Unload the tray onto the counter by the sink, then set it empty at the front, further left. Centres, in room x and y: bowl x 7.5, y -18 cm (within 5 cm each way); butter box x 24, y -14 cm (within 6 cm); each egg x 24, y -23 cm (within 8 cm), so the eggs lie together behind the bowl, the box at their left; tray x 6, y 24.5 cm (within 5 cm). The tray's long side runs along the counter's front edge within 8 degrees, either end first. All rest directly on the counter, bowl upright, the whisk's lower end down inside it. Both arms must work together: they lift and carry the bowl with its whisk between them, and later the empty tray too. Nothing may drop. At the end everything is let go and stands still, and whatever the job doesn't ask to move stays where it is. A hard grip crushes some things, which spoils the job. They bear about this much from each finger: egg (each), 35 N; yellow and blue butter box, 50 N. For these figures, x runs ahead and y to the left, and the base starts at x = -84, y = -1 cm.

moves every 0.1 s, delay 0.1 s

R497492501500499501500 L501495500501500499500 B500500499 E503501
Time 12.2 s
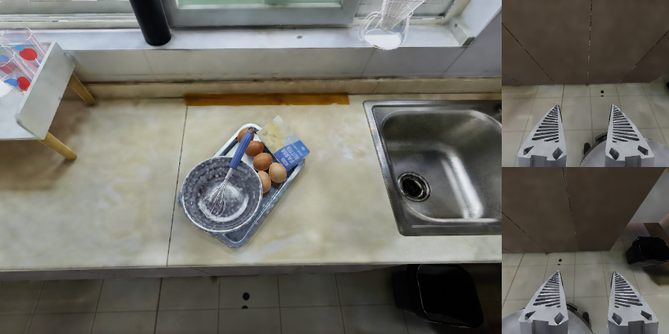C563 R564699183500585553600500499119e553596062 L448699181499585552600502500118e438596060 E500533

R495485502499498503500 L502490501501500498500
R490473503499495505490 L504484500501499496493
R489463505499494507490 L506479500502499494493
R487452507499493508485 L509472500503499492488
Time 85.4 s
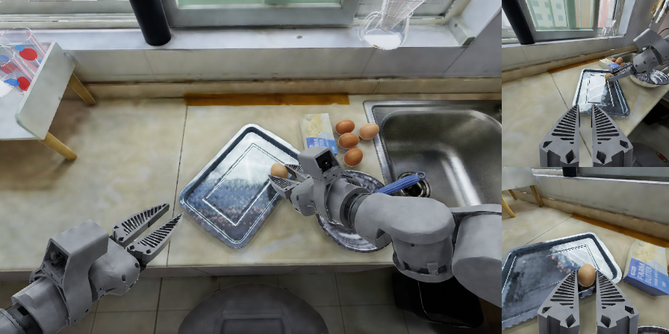C563 R516636315460571559583501556042e601578203 L460620285543557570585500447029e379550155 E500533

R500500500500500500495
R500500500500500500495
R500493500500500500507
R501485500
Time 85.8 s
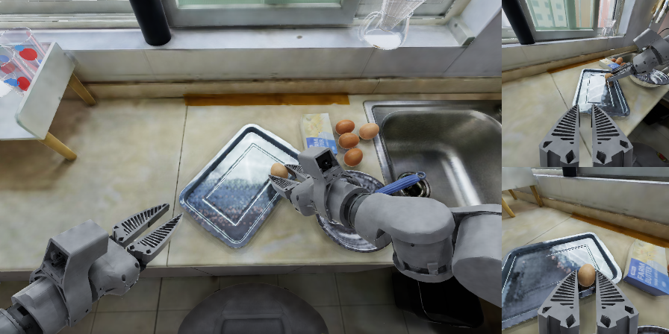C563 R516636315460571558583501556041e601577204 L460620285543557570585500447029e379550155 E500533

R501473501
R502466502
R502470502
R501477502
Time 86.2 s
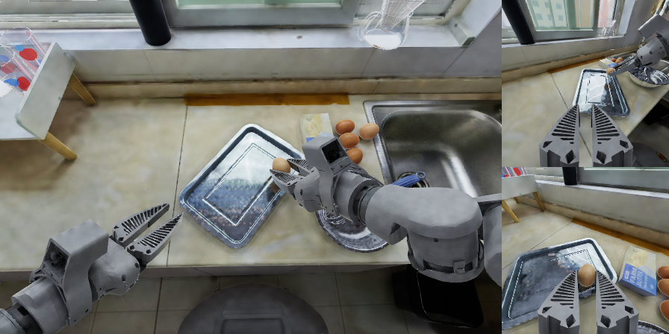C563 R517626315460571558583501556041e601576206 L460620285543557570585500447029e379550155 E500533

R501488501
R500493501
R499497500
R500497501
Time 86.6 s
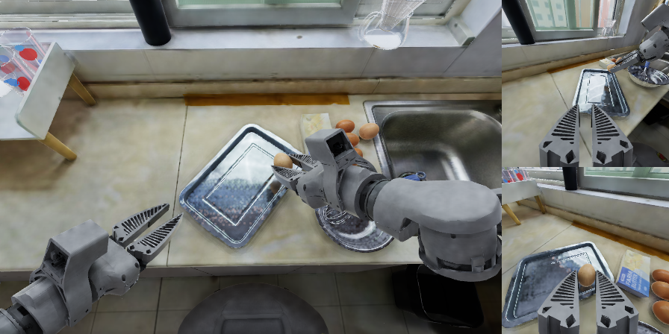C563 R517623315460571558583500556041e601575207 L460620285543557570585500447029e379550155 E500533

R500497501
R500497501
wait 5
R509499502499502500500
R519498505498503500500
R539499512497507498500
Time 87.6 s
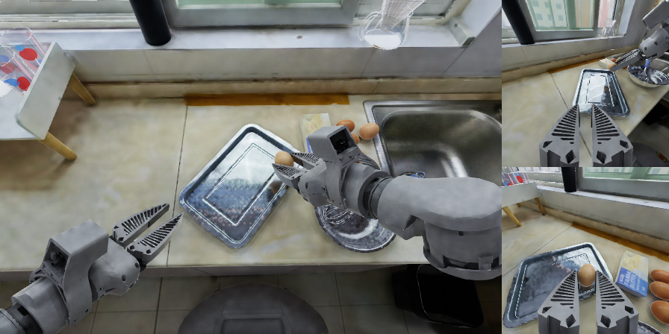C563 R519621316461571558584501555041e602574208 L460620285543557570585500447029e379550155 E500533

R552499515495509497500
R562499518494510497500e515480508
R567500520494511497500e516478509
R570500522494512496500
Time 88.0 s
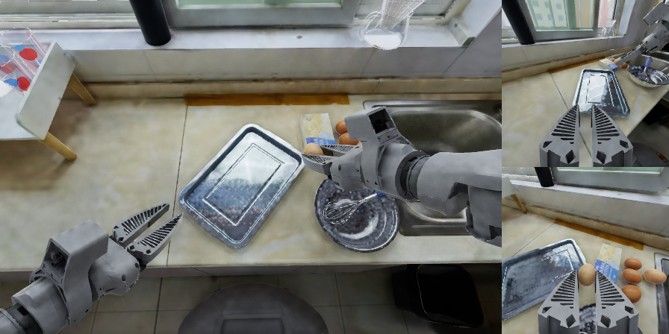C563 R538621322469576557589503545041e605569210 L460620285543557570585500447029e379550155 E500533

R568501520494512497500
R568500520494512497500
R568501520493512497500e507477516
R556512516494511497500e504481514
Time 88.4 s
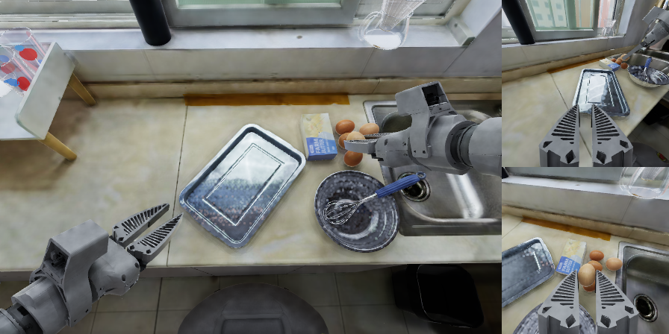C563 R565622330482582554596502529041e608563215 L460620285543557570585500447029e379550155 E500533

R549516517497510497500
R528526511498506499500
R513532506499503499500
R504528502
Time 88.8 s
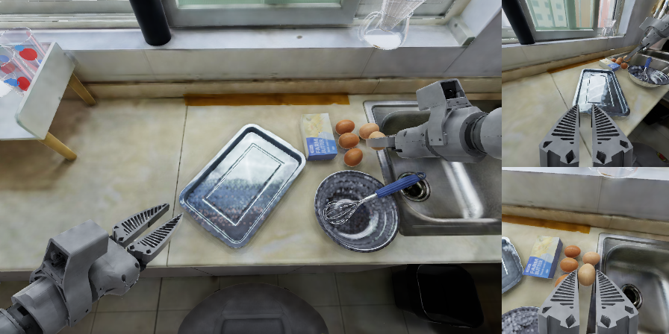C563 R579628335489585551598501519041e608559218 L460620285543557570585500447029e379550155 E500533

R502523499
R502514499e502499498
R503508499e503497499
R504502500
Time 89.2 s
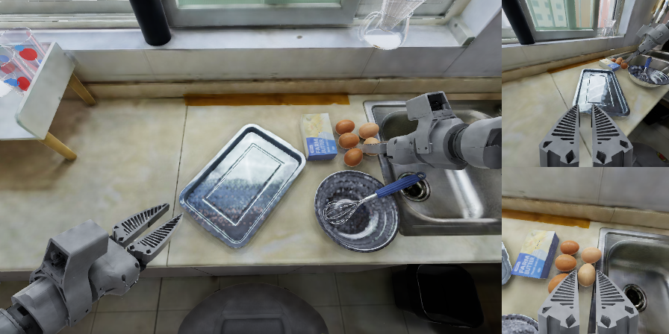C563 R580636335490585551598501519042e608561217 L460620285543557570585500447029e379550155 E500533

R502502499
R501503499
R501503500
R501503499
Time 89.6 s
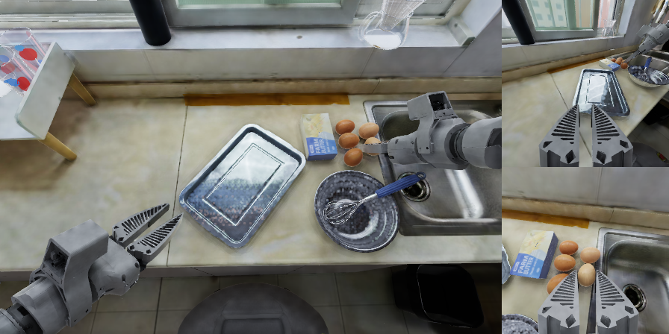C563 R580636335490585551598501519041e608560217 L460620285543557570585500447029e379550155 E500533

R501502499
R501502499
R501502499
R501502499
R501502499
R501502499
R501502499
R501502499499500500514
R501502499499500500510
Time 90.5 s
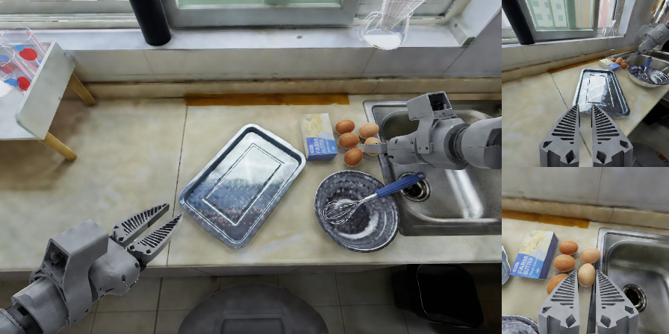C563 R580636335490585551598501518044e608560217 L460620285543557570585500447029e379550155 E500533

R500499500500500500505
R500498501
hold
hold
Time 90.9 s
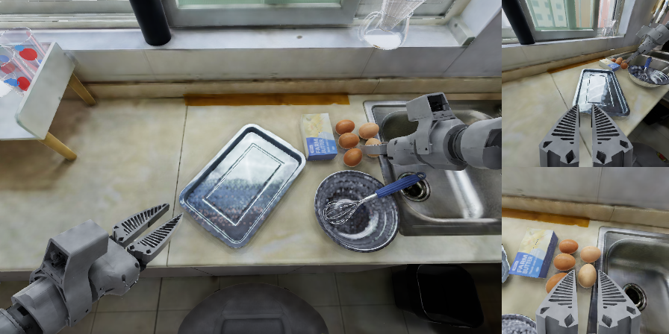C563 R580637335490586550598501519051e608560217 L460620285543557570585500447029e379550155 E500533

R501491501 L504501499500501501500
R501483500 L508502499
R494469501501499501500 L515502499502501502500
R489459502501498501500 L520502499503501503500
R473468504505490505500 L527501498504502504500
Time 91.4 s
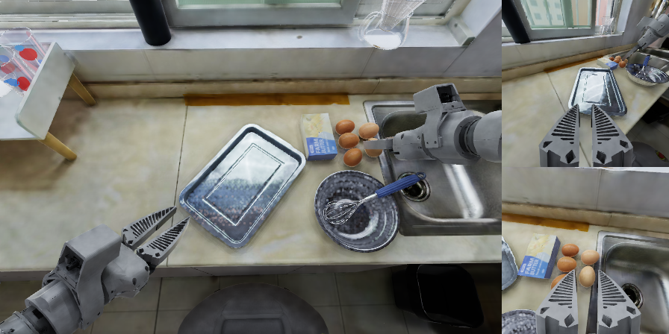C563 R580629335490586551598501519051e609558218 L464622284543558569584501446029e379552158 E500533

R458481505508484509500e515491487 L531500499505502505500
R450497504510482510495e511499484 L535500500505502505500
R446503506510482509495 L537499501506502505500
R440509503509482510494 L537498502507502505500
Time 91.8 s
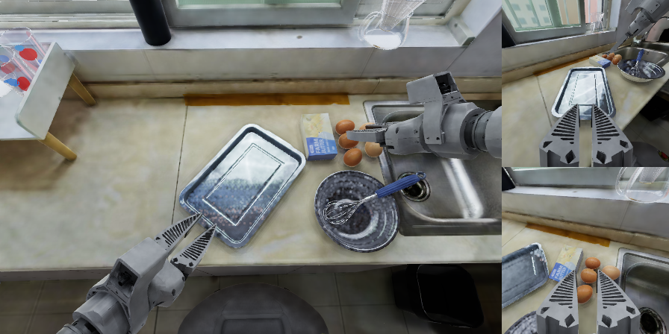C563 R563622337468577556591509540047e612556215 L478625281541558570582509444029e382558164 E500533

R437509504509481511494 L537498502506502505500
R438508505510481511494 L535497503506502505500
R438507505510482510495 L534496505506502504500
R444506504508484509494 L528497504505501503500
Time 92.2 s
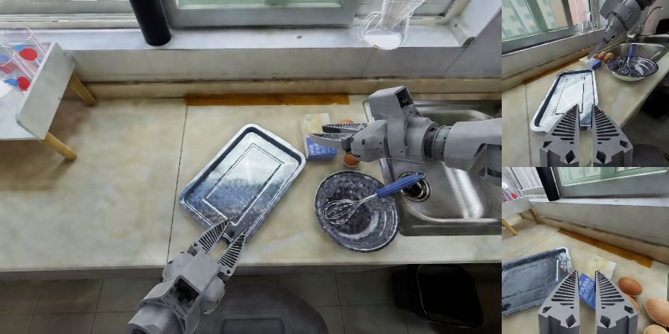C563 R538625338444564553576514564039e609562214 L493627279540556572579518442029e389569172 E500533

R448505504507485509500 L522498504504501503500e520521510
R462500506506489507500e476515511 L514498504503500502500
R473499505505493505500e480512508 L511499502502500501500
R486500502502497503500 L504500502
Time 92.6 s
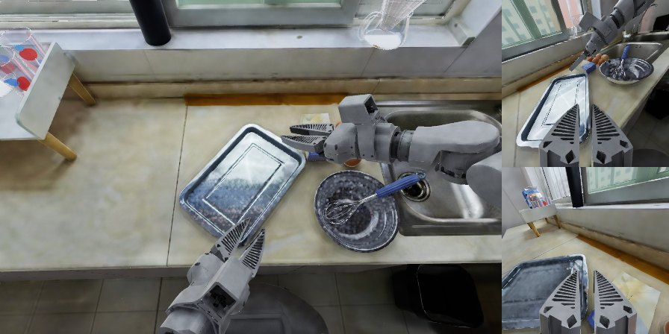C563 R521627339429553546561514578034e601568218 L502627280539554574578523442029e395577176 E500533

R494501499 L500499503
L498499503
L498499502
L498499502
L498499502
L499500502
hold
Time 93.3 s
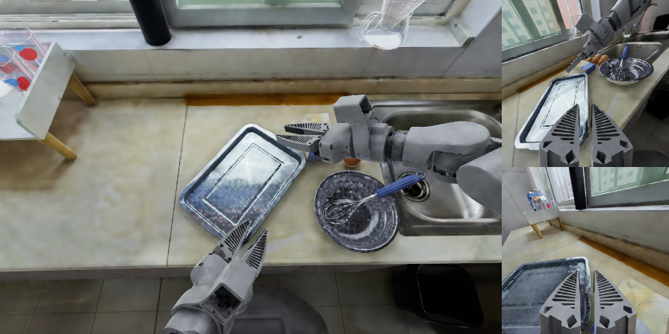C563 R519627339427551546560515579034e599569219 L503627280539554575578524442029e396578177 E500533

hold
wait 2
R497508502500499496500 L502507503
R493515505500499492500 L504514507
R492515507500500493495 L506516509
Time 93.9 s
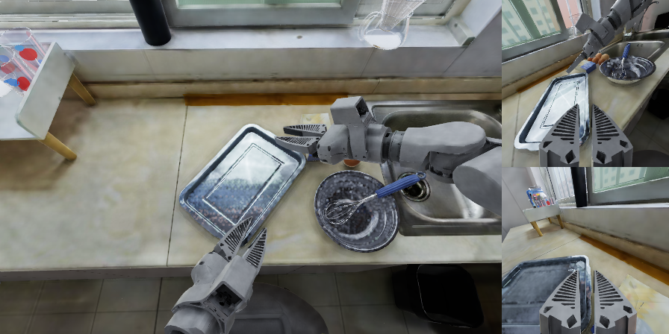C563 R518629339428553545559513579034e598569219 L502629281538554575578525442029e397578177 E500533

R492513508500500496495 L506516509
R494515507500500498494 L506514508500501500496
R494513507 L505512507
R496506504500500500483 L503505505500500499483
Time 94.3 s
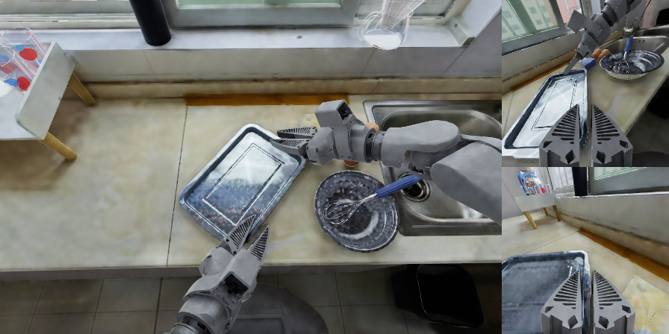C563 R515636342431557545560510579027e594570222 L504636284538555574577525442027e399579179 E500533

R498500502500500500484 L502501502500500499484
R500498502501500500488 L502499500500500499488
R500499501500500500491 L502500500500500499492
R500499501500500500495 L502500500500500499495
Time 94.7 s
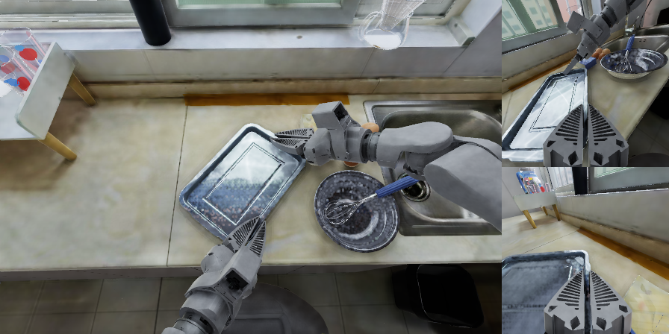C563 R514637342431557545560510579011e592570223 L504637285538554575578525442009e399580180 E500533

R500499501500500500495 L502500499500500500495
R500500500500500500495 L502500499
L502500499
L502500499
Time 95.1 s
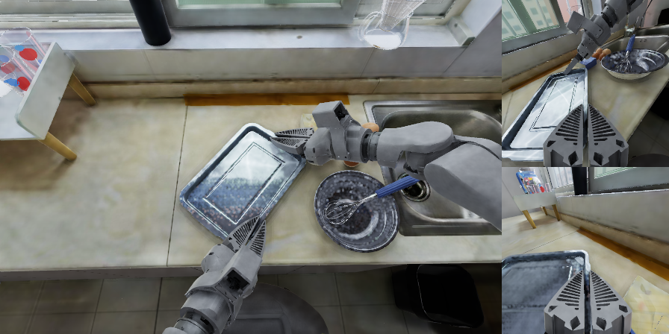C563 R515637342431557545560509579011e592570223 L504637285538554575578525442008e399580180 E500533

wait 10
R499494499 L500494498
R498489499 L500489497
R497480499 L499481497
R497475499 L498475497
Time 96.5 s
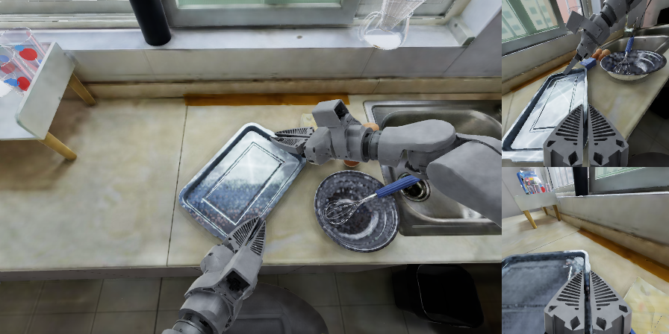C563 R514635342432558545560509580011e593570223 L504634285538555575577525442008e399580180 E500533

R497477499 L498478497
R498483499 L499484498
R500491500 L501492498
R500495500 L501496499
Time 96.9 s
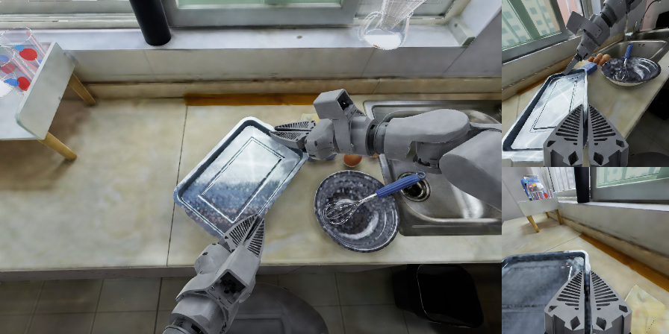C563 R513628341432558545560509580011e596568222 L503627284538554575577525442008e398579180 E500533

R500497501 L501498499
R500497501 L501498500
R500497501
R500497501
R499498501
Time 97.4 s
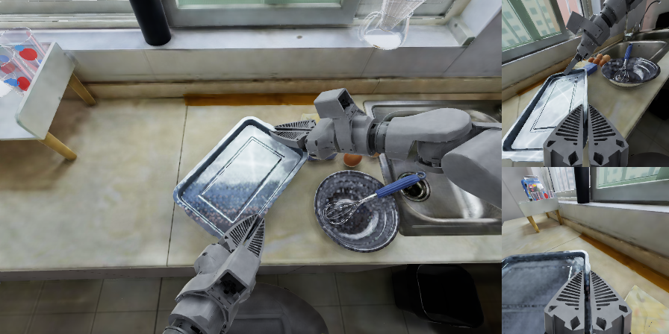C563 R513627341432558545560509580011e596567222 L503627284538554575577525442008e398579180 E500533

hold
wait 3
R499500499500501500490 L497500498499502499492
R498500497500502500490 L494500497
R497501494500504500490 L489502495500505500492
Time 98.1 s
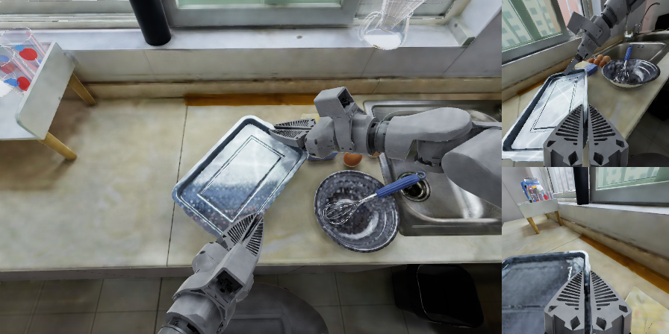C563 R513626341432557546561509579010e596568222 L502626284539554574577524442008e396577179 E500533

R496502492500506500490 L485503493500506501492
R493503488500507500490 L479503491500508501492
R492504485499508500490 L475504489499509500492
R491505482499510499490 L471506488499511501492
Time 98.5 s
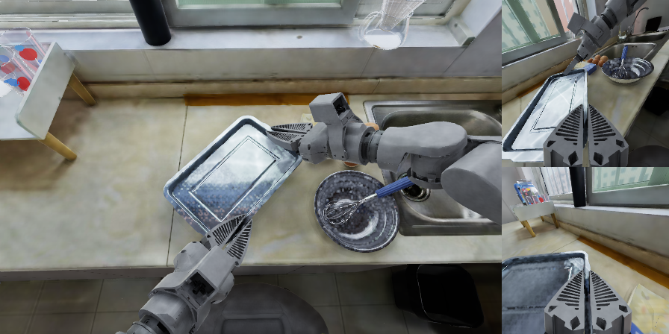C563 R511625339436556552567509573010e598570217 L496625283545553571572525436008e387566177 E500533

R490506480499511499490 L468507488499512501492
R489507479499511499490 L466508487499513501492
R489507478499511500490 L466509487499513502492e486456489
R488507477499511500490 L466509487499512502492e493470486
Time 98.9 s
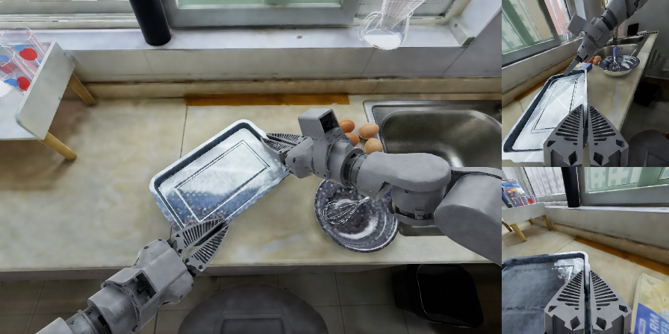C563 R507625333445556562579509561010e598575211 L484624280557553563561525425008e377545174 E500533

R487507476499511499490 L466511486498512501493
R486506476499511499490 L466511487498512501493
R485504478500511500490 L466510490499512502493e500503485
R485503478500511500490 L466509491499512502493e501515484
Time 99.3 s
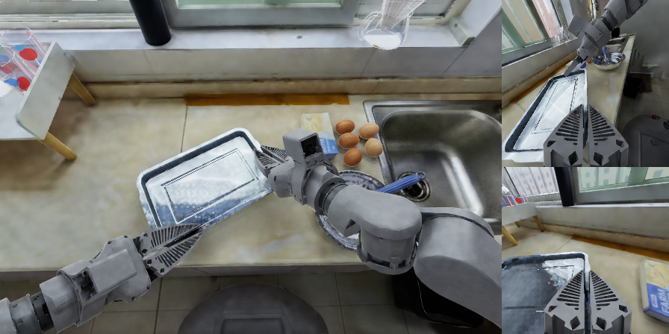C563 R503627325456557569588509547010e593582203 L471625277566554552547525415008e375535170 E500533

R485501479500512501490e471522479 L465506495499511500493
R485500481500512501490e466522479 L465503498500512500493
R484500481501512500490 L465503500501512501493e502513507
R486499482501512500490 L466501503501512502493e504518510
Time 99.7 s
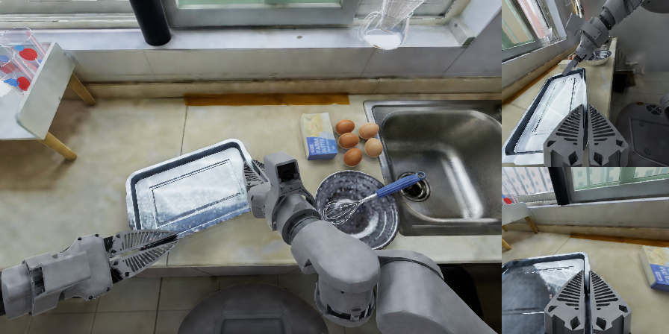C563 R497628316468558575594510533010e583590196 L458627273574554540532523408008e375540168 E500533

R488500482501512500491 L469501504501512501493
R489500483501512500491e454515471 L471501506502512501492
R490500484501512500491e450513467 L473501507502511501492
R490504484500511501491 L475502507502510502492
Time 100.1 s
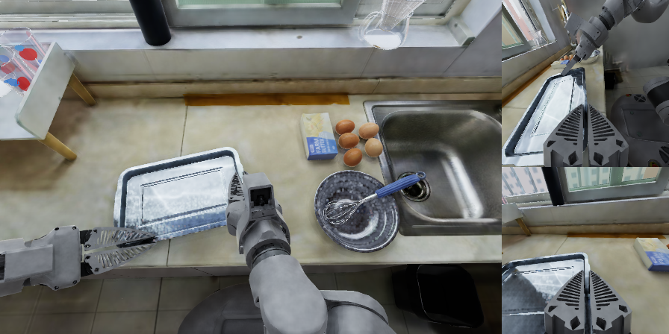C563 R492628309480557580598509518010e568596187 L447628273580553527517523404008e377546175 E500533

R489506486500509500491 L477504506501508502492
R490513489500507500491e464501472 L480511505501506501492e506505527
R491520489499505500491 L484519503501504501492e507505527
R494518493 L488514504501503502492
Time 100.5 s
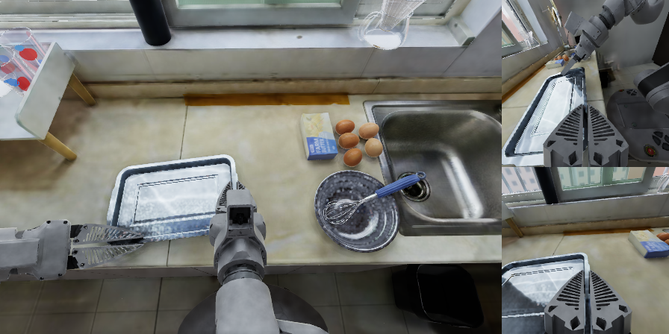C563 R489632305489557582599509506010e554597176 L440632273582553519507523403008e379550184 E500533

R498515496e486498484 L494512504
R500509498e488498486 L497509502
R499507495 L498506499e500497505
R499503497 L498504499e499495504
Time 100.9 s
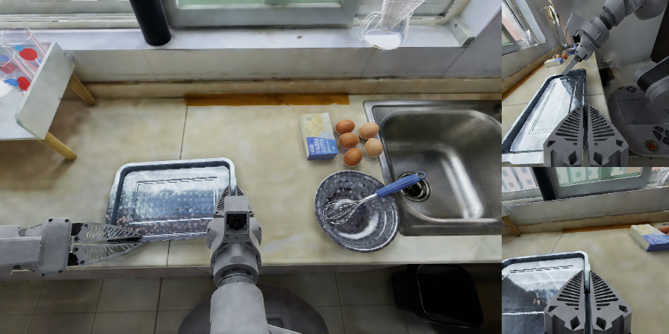C563 R488636304490557582599510505010e549597171 L438636274582554518505524403008e381552188 E500533

R499502498 L497502499
R499502498 L498502499
R499502498 L498502499
R499502498 L498502499
R500501498 L498502499
R500501498 L498502499
R499501499 L498502499
R499501499 L498502500
L498502500
L499502499
L499502499
L499502499
R500501499500500500520 L499502499500500500522
R500501499500500500520 L499502499500500500522
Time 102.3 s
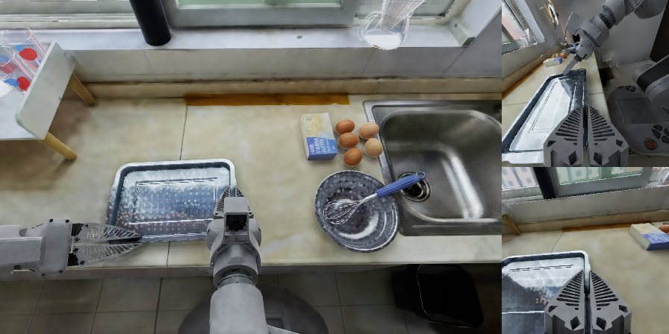C563 R488636304490557581599510505011e549597171 L438636274582554518505524403010e380551189 E500533

R501500500501500500518 L500501500500500500519
R502500501
R502499501
hold
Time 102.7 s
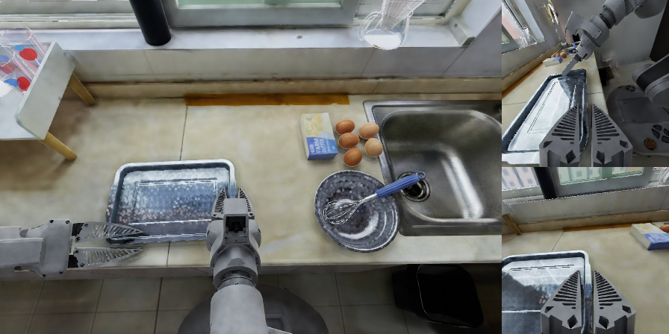C563 R488637303490557582599510505028e550597171 L438636274582554518505524403028e380551189 E500533

hold
R501493498 L497494500
R501488496 L495488499
R502480493e483496488 L492479498
R502474492e476495485 L490474496e490472497
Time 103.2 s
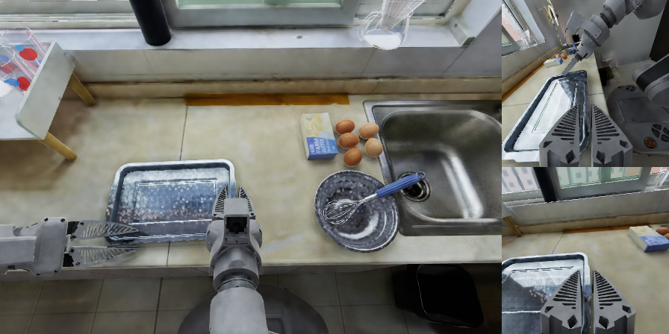C563 R488633303491556582599509505028e549597170 L437633274582554518504525403028e379549188 E500533

R506472494 L489471494e490467496
R511471498 L486468496
R511477501e481495497 L490475496
R507484501e478493494 L493485495
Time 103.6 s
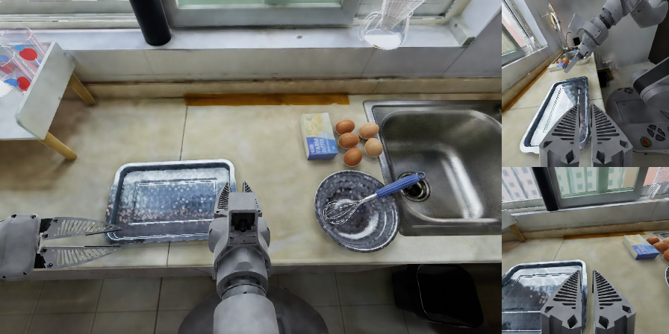C563 R492622302490556582599509505028e543595166 L433622272582554518504525403028e376539187 E500533

R502494498 L497492498
R501498499 L499497499
hold
R502500501
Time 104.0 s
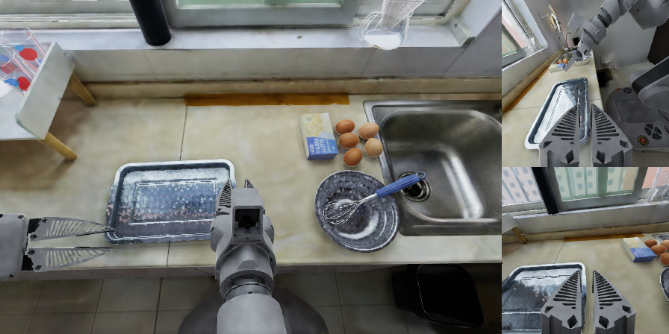C563 R492619301490557582599510505028e538594164 L431619271582555518504525403028e376536186 E500533

R502500501
hold
hold
hold
hold
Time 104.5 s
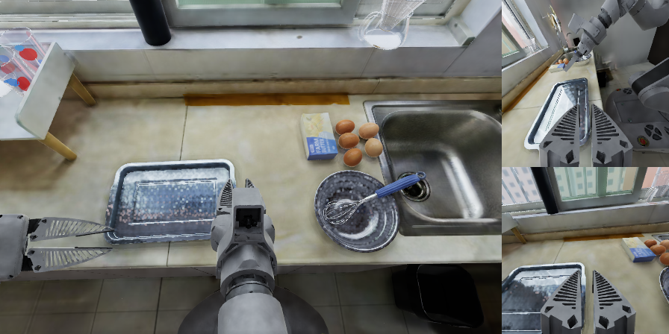C563 R493619301490557582599510505028e538594164 L431619271582554518505524403028e376535186 E500533

hold
hold
hold
hold
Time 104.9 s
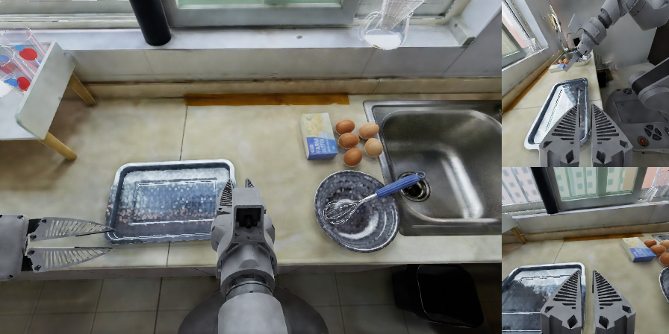C563 R493619301490557582599510505028e538594164 L431619271582554518505524403028e376535186 E500533

hold
hold
hold
hold
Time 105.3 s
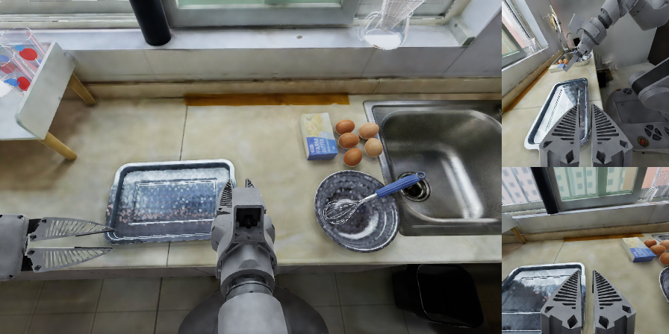C563 R493619301490557582599510505028e538594164 L431619271582554518505524403028e376535186 E500533

hold
hold
hold
hold
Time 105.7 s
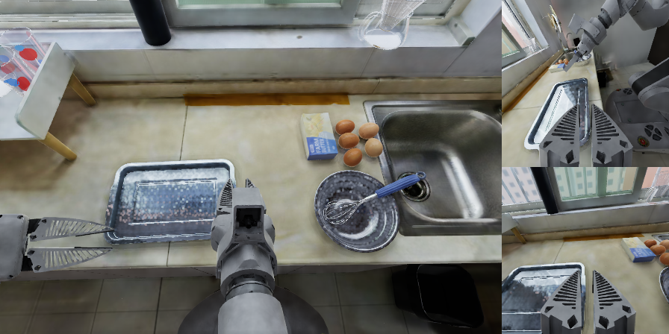C563 R493619301490557582599510505028e538594164 L431619271582554518505524403028e376535186 E500533

done
